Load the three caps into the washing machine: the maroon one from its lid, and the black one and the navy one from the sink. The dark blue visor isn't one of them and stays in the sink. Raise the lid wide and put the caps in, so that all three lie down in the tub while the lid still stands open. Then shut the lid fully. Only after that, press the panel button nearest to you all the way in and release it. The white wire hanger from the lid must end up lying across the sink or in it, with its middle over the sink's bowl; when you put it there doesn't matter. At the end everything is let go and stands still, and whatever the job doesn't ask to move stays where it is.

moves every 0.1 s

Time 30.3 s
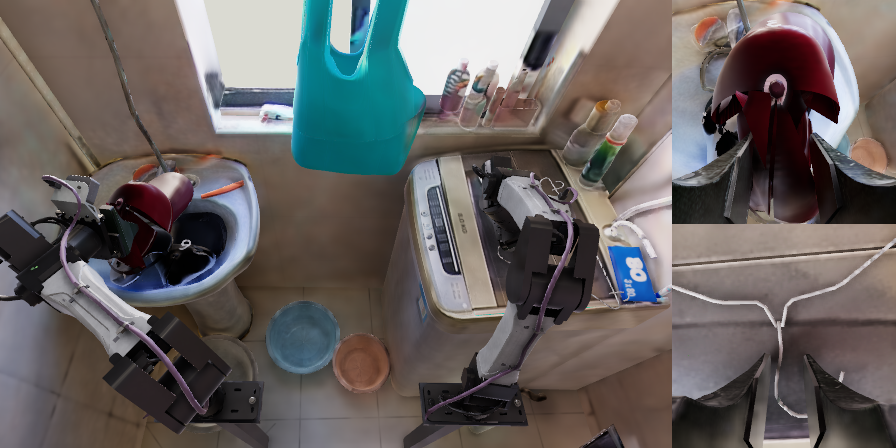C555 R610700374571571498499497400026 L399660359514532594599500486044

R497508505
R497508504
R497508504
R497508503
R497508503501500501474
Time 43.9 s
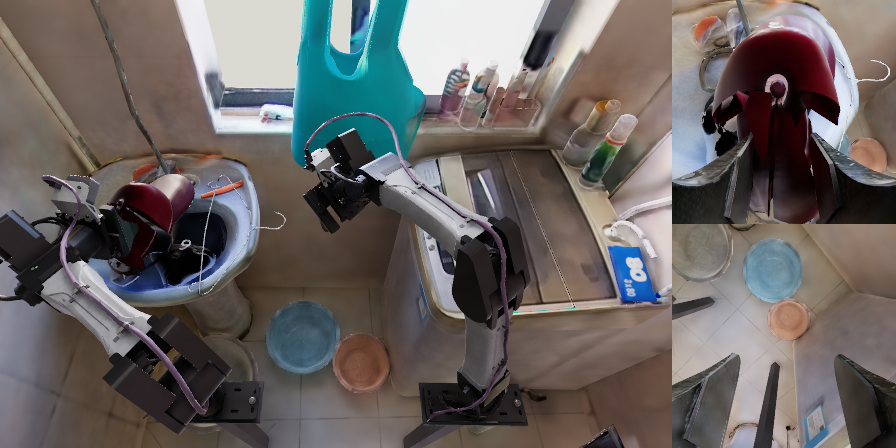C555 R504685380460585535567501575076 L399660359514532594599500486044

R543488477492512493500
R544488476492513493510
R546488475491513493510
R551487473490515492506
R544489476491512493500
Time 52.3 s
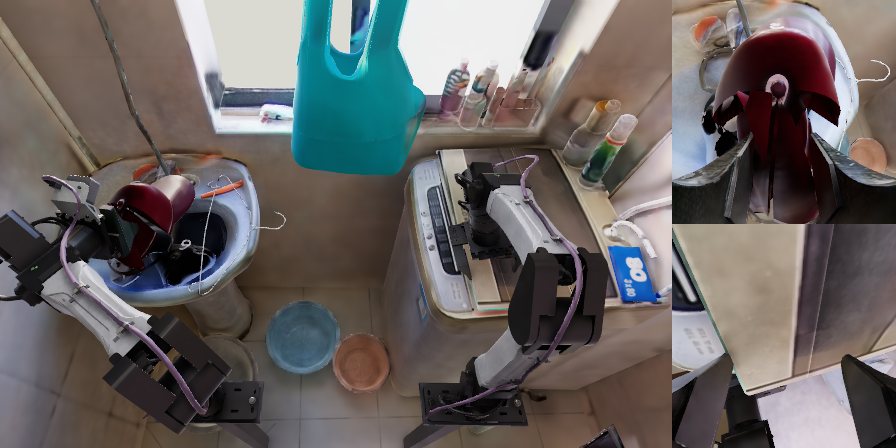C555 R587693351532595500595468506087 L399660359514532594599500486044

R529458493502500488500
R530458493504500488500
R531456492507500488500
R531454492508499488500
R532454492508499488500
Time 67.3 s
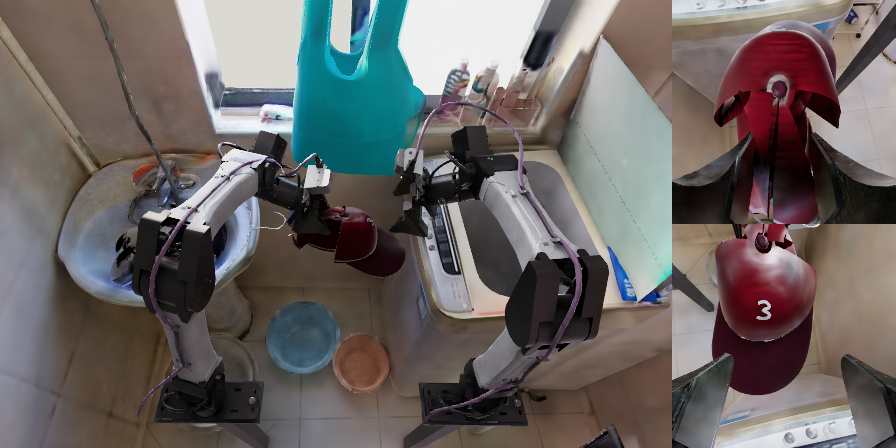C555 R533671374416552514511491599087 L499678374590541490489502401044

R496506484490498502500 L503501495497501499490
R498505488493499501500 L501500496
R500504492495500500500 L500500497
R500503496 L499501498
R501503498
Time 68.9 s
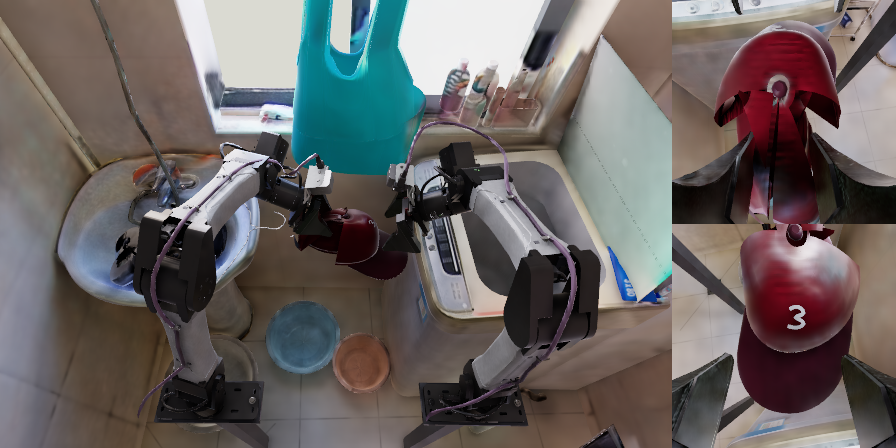C555 R528680366415552504509508599087 L499678373591540489487500401044

R478496510508505503500
R481488518512506503500
R482490517511506502500
R486490515510504501500
R487490514509503501500
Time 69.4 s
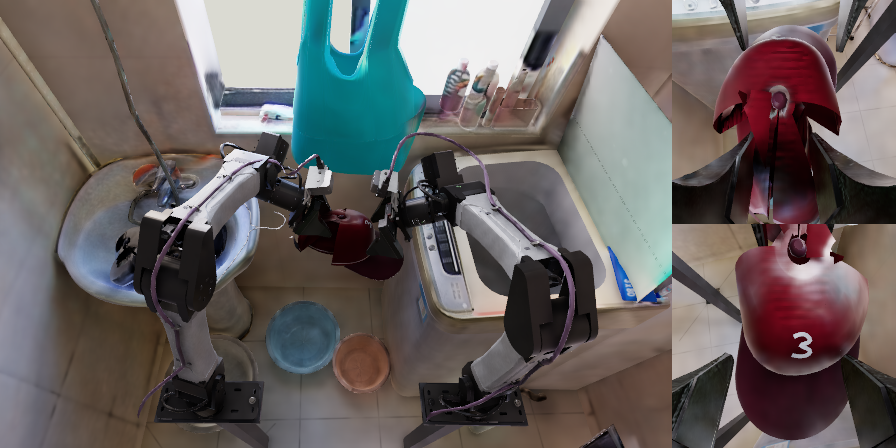C555 R522683367414551507512507599087 L499678372591541488488499401043

R488490512509503501500
R489492512509502501500
R490492512509502501500
R490492512508502501500 L501498501
R490493512508502501500 L501498500
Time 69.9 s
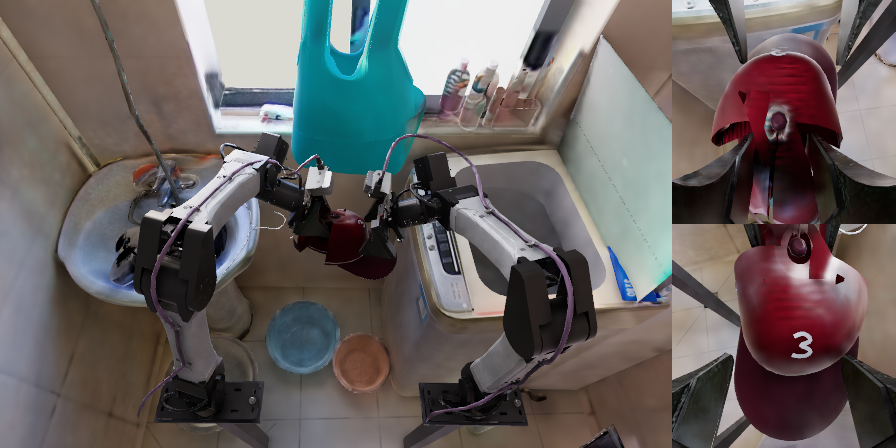C555 R518683367414550508513506599087 L499679372590541488488499401043

R490495512508502500500 L501498500
R493495512507502500500 L501498500
R495495512507502500500 L501498500
R497494511506502500500 L501498500
R497494510506501500500
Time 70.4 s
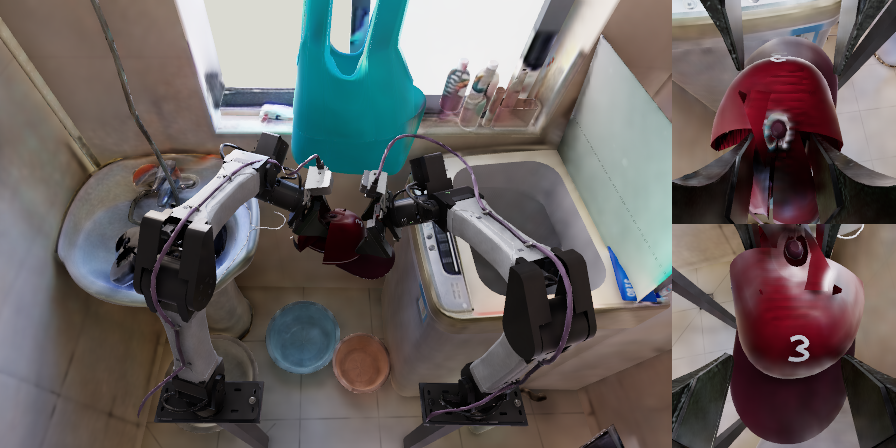C555 R516683368414550510514505599087 L499679372591541488488499401043

R497494509506501501500
R497494509505501501460
R497495507505501501460
R497496504503500501460
R497495503503500501460
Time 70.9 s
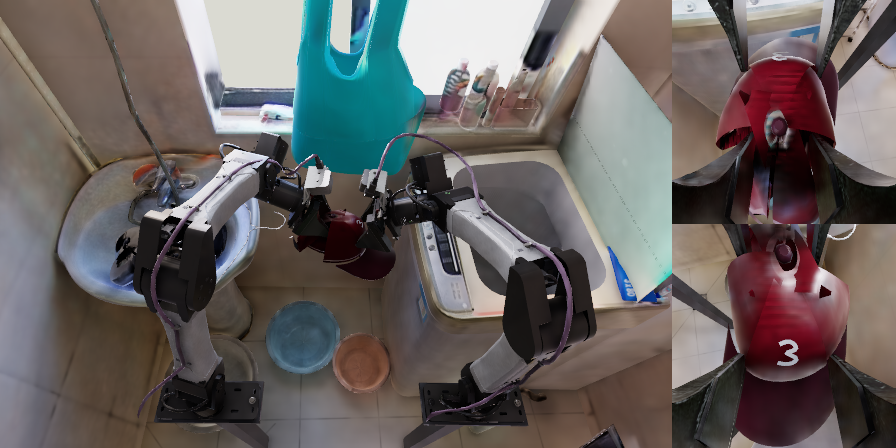C555 R516683370414550512515502599066 L499678372591540488488499401043

R497495503502500501460
R497495503502500501460
R497495503
R498495502
R498495502
R498495502
R498496502
R498496502
R498496501
R498496501
R498496501
R499496501
R499496501
R499496501
R499496501
R499496501
R499496501
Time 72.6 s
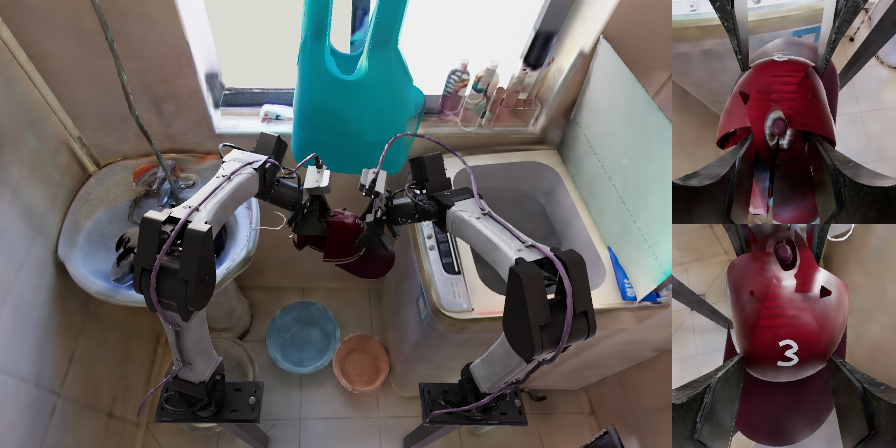C555 R516683370414550513515501599066 L499678373591540489488500401043

R499496501 L501500499500500501540
R499496501 L501500499500500501540
R499496501 L501499498500501500539
R502497504 L503498491496502499508
R503497505503501500490 L503497490496502498500
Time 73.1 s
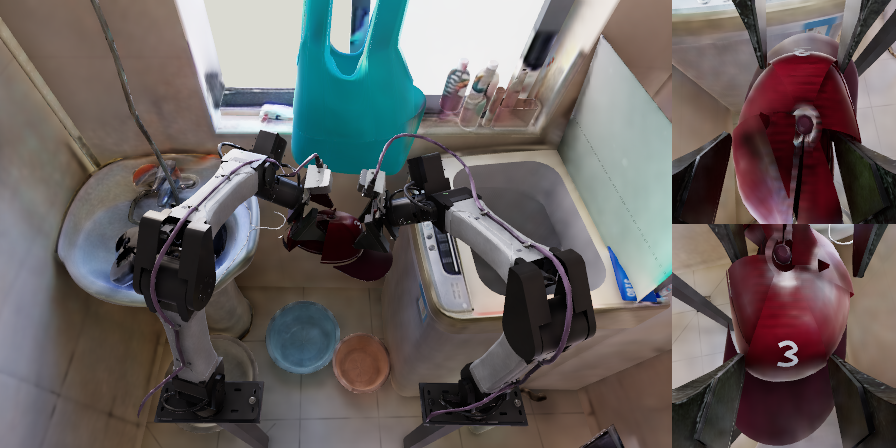C555 R515683369414549511514503599066 L498679375590543492490504401085

R503498505503501500490 L503497489496502498500
R503498506503501499490 L503497489496502498500
R503498505503501499490 L503497489495502498500
R503498505503501500490 L490492492496499498500
R503498505503501500490 L476486494496496498500
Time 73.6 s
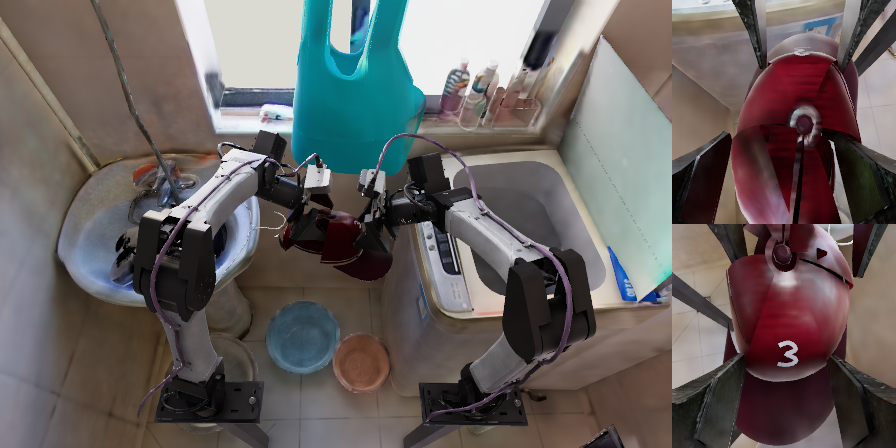C555 R514682369413549511514502599066 L498679375590542492490503401086

R503498505503501499490 L465481495496494498500
R518496504501505498490 L459482496497490500500
R534494505499510497490 L458485496497487502500
R548491505497514496490 L458490498498485504500
R540495499496511496490 L465498500498487505500
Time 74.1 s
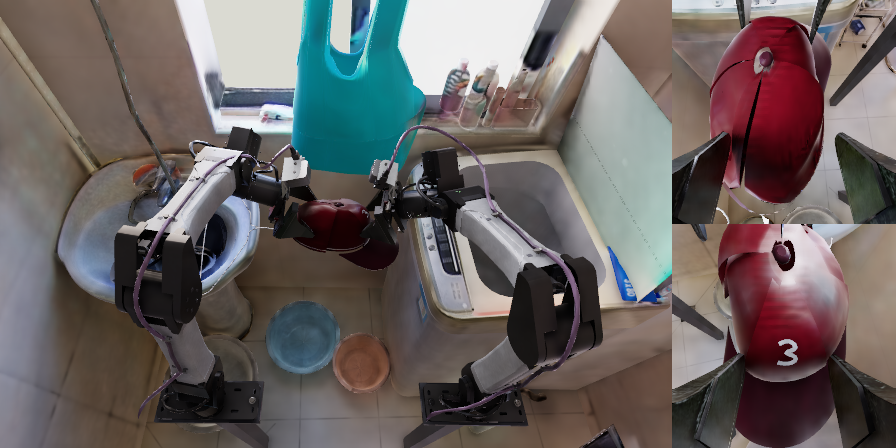C555 R519677373412544519519496598066 L489670373592538499498503400087

R541498497494512495490 L463507500495484506500
R549501501492515493490 L460512499493482508500
R555499502492517493490 L456512498493479509500
R544500498492513494490 L463508503497482509500
R537501489490510496490 L462506507500482509500
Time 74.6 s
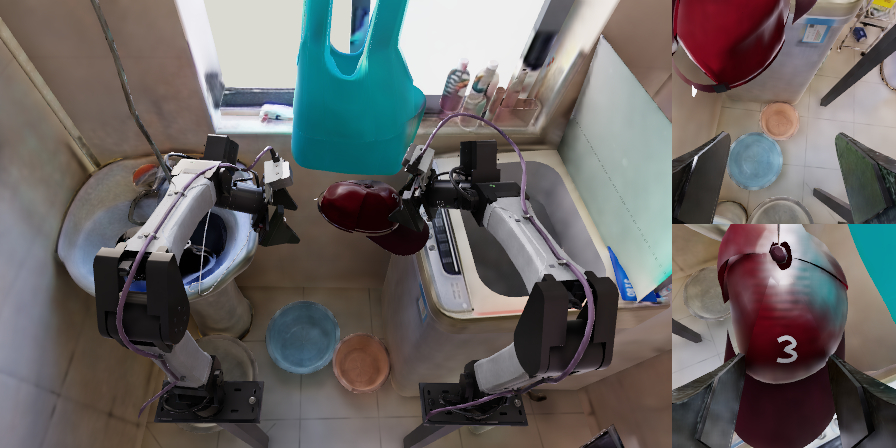C555 R535671379419545536537492593066 L480671369591540509513493401087

R537503485488510497490 L460507509501481509500
R544502486487512497490 L455509510501479510500
R536503485487510497490 L461507511502482509500
R533503484488509498490 L461506512503482509500
R534503483487510498490 L459507511502481510500
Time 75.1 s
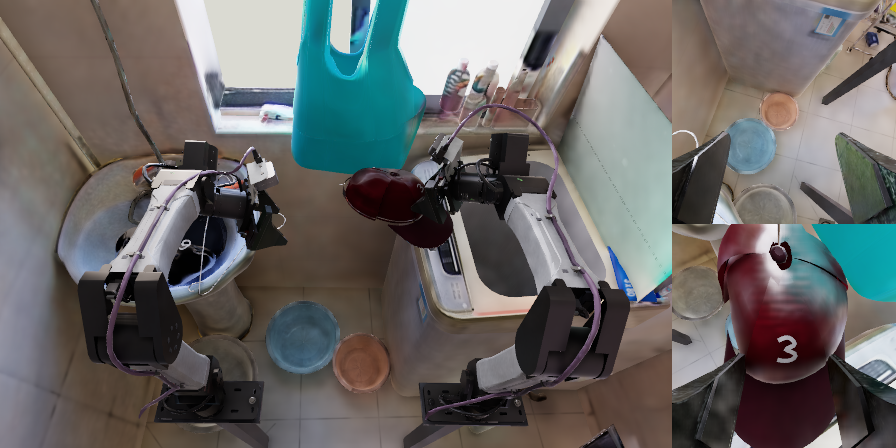C555 R549667382425547547549492587066 L472671367587544521529489405087

R542502484487512499490 L454508510501479511500
R533503484488510499490 L461507510502482510500
R531505484487509499490 L460507510502482510500
R532508484486510500490 L458509509502480510500
R541506487487512500490 L452508509501478511500
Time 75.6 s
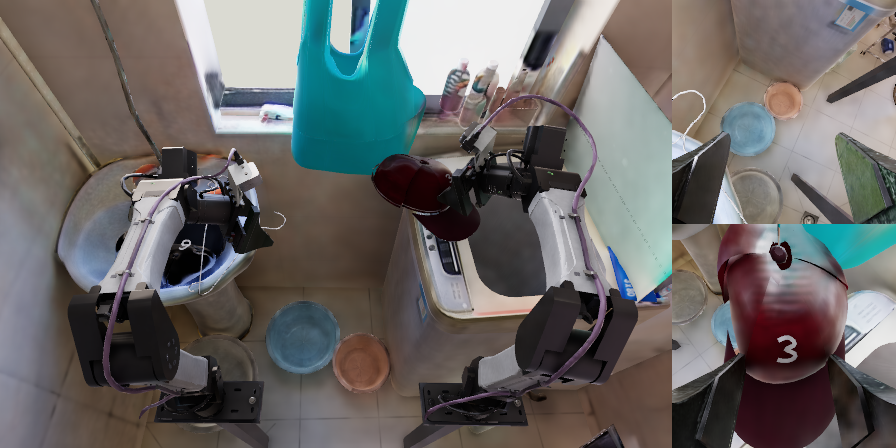C555 R561662384433548556560490579066 L464671366581548532543487411087

R532512487486510500490 L459507509502482510500
R530518488485511501490 L456506509502480511500
R531522490483514503490 L450508506500477512500
R531524490482514503490 L451508506500478511500
R537525493482519504490 L445506506500475512500
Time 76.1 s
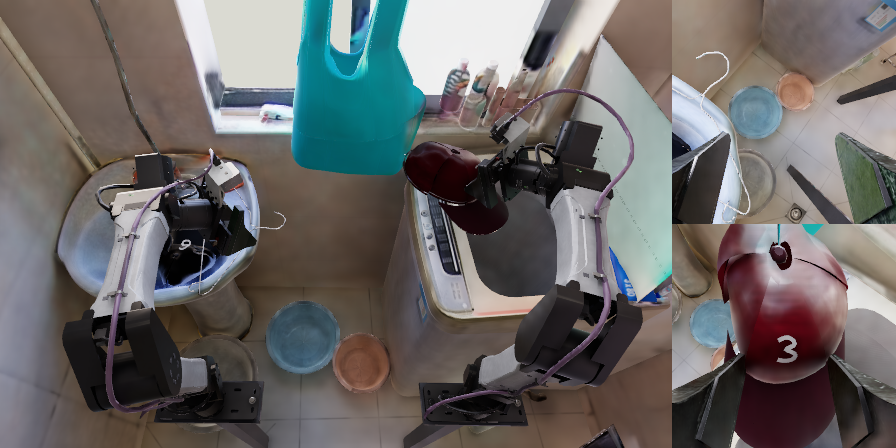C555 R577657387446549568573488567066 L453670365570553547561488422087

R537526495481522505490 L442508503499473512500
R542529497481526506490 L435509501497470513500
R547528502483528505490 L433508500497469514500
R549528505485530504490 L432508500496468514500
R550528506486530503490 L432509499496468514500
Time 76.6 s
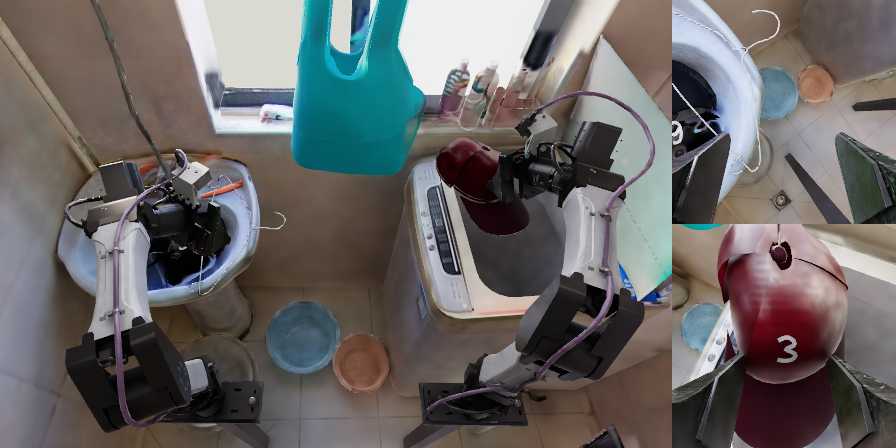C555 R592660389466555577590495543066 L437671364550560562582489444087

R550528506486530503490 L432511500495467514500
R550529506486531503490 L432511502495467514500
R548532505487531503490 L432511505495467514500
R545536503487532503490 L431511507494467513500
R541543501488529503490 L433512510492468510500
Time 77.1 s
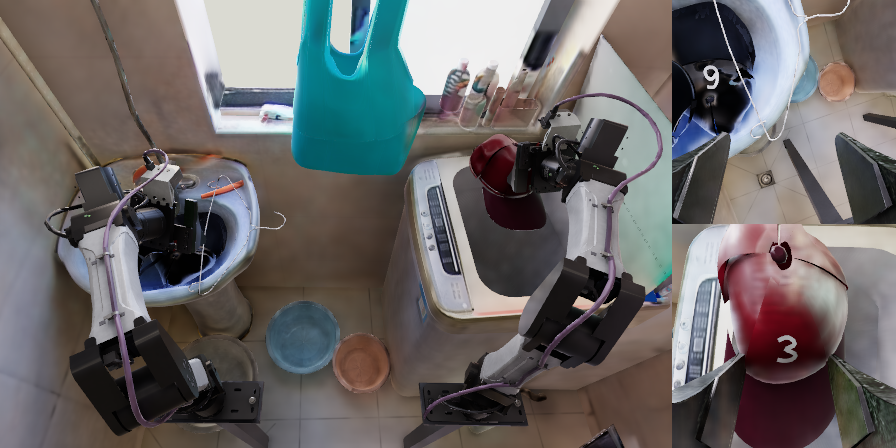C555 R605664395490559580599497515066 L424673363528568568595491470087

R540550499488526503490 L434512512489468508500
R532561496488519503490 L437508514490470508500
R525573492487514504490 L440503513491472508500
R518575490487509504490 L445503509492475508500
R513573489488507504490 L448505507491476507500
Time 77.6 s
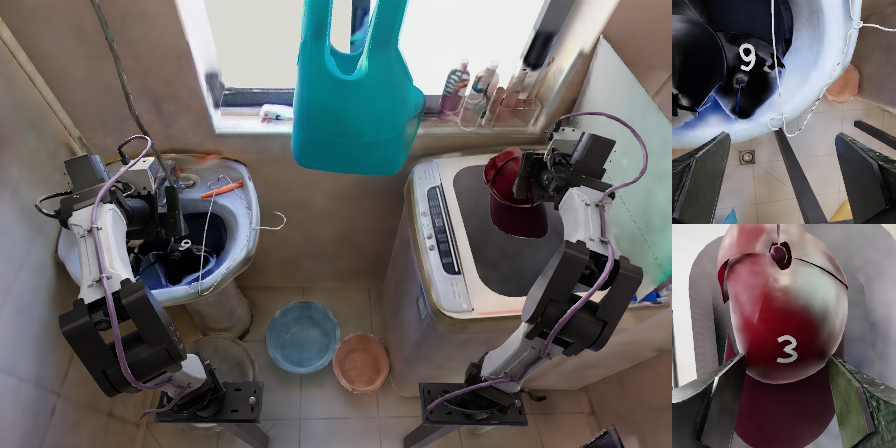C555 R615679398505562578600498495066 L410677369511578562599487499087

R510570489489506503490 L450508504490476506500
R507571488490506503490 L451509503490476506500
R506561487490505503490 L456507500492480507500
R504568485488505504490 L456507500492480507500
R503575482486506504490 L455507501491480506500
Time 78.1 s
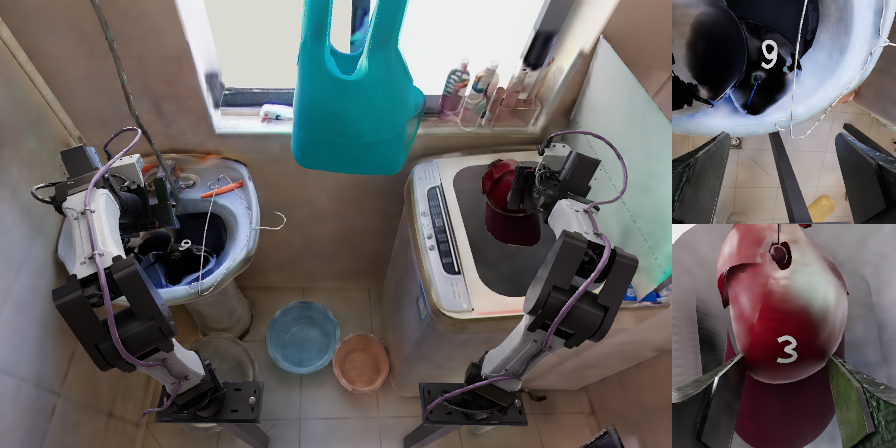C555 R616689400506560580600497494066 L404680372504583556598485515087

R502583480485506505490 L452508503490478506500
R501574478484506505490 L457508499491482506500
R500563476484506505490 L463506495493485507500
R499567474483506505490 L461506495492484507500
R499577474483506505490 L456507499491482507500
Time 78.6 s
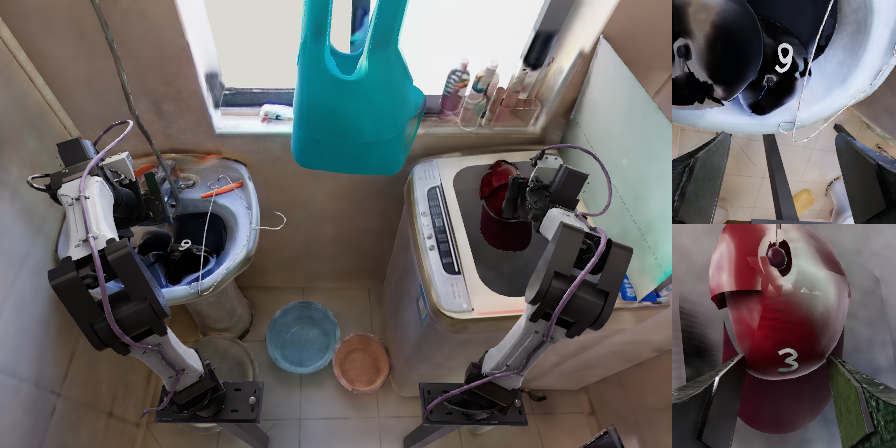C555 R617700402508559581600497493065 L399681375499587550594484529087

R498575473482506505490 L458507499492484507500
R497567471482506506490 L464507494493487507500
R496568470482506506490 L463507493492486507500
R496562472484505505490 L462505495493486507500
R496574472483505505490 L457508498491484507500
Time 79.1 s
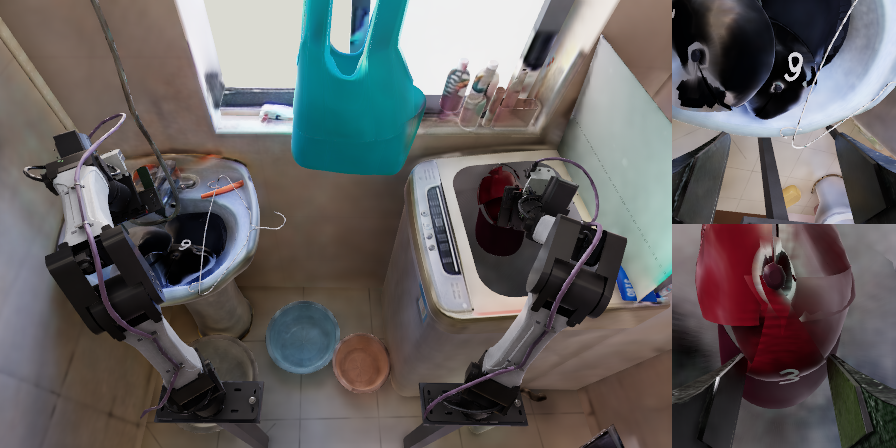C555 R618711402509560579600497491064 L395683378497589545591484539087

R495566471483505505490 L461509494492486507500
R495572471483505506490 L459510495490484507500
R494576471483505505490 L457511495489482506500
R494568472484504505490 L459509495491484507500
R493560470484504505490 L463509491492487507500
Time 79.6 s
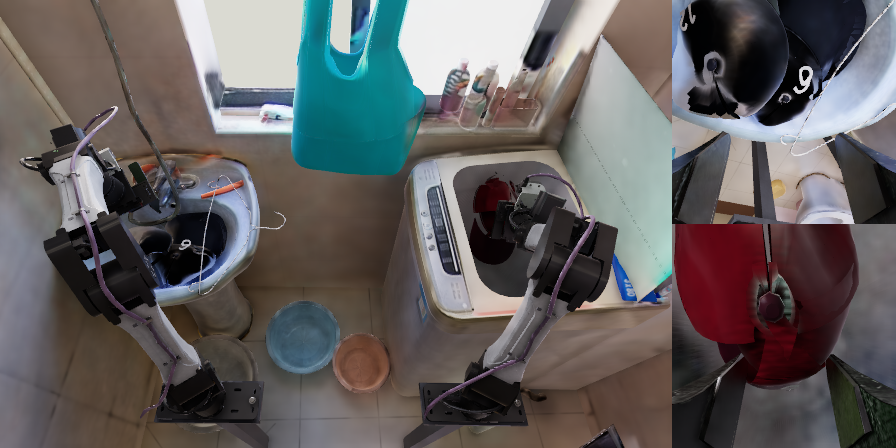C555 R618725400510565575599498489063 L390685381494592539586485549087

R495556473487504504490 L462509490490485506500
R497560478489504503490 L457509494489483506500
R496573477488505504490 L452513497487480506500
R495567474487505504490 L457514491488483506500
R494565474487505504490 L459514488487482505500
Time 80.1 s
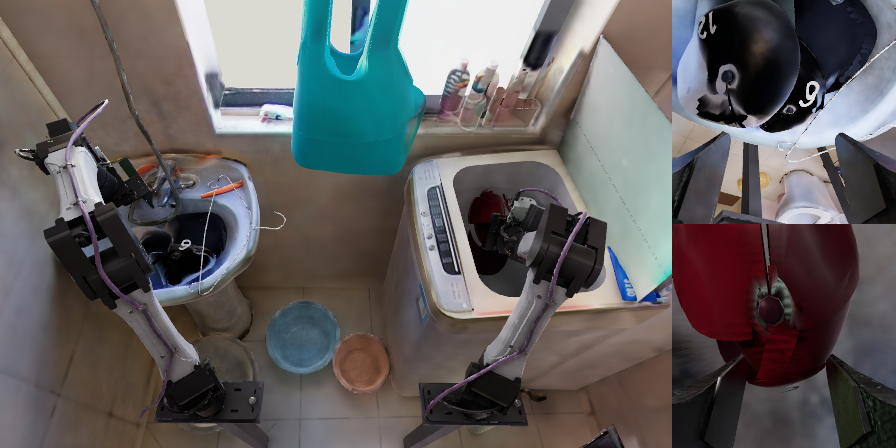C555 R619739399510567573599499487063 L384687385492595532579487560087

R495562476489504503490 L459513488486482505500
R495568478489504503490 L455513491486480505500
R494561477488504503490 L459514488487483505500
R495558479489504503490 L463521483486485504500
R497555483491504501490 L465526482486486505500
